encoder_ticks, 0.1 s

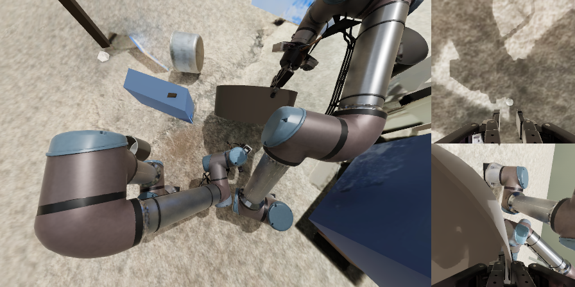R joints 77 -53 40 -16 -78 -98, 489 -221 396, -78 41 -47, -52 -2 85, 6. L joints 14 -76 127 -148 -89 -6, 250 -136 36, 5 -13 -99, 94 35 0, 26. Camera 152 -31 837, 25 5 -97, 6 -100 -4
2921,1444,2506,1871,1161,935,6,2206,1180,3492,365,1036,1984,26

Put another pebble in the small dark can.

2921,1446,2510,1865,1163,935,0,2205,1181,3495,360,1036,1983,26
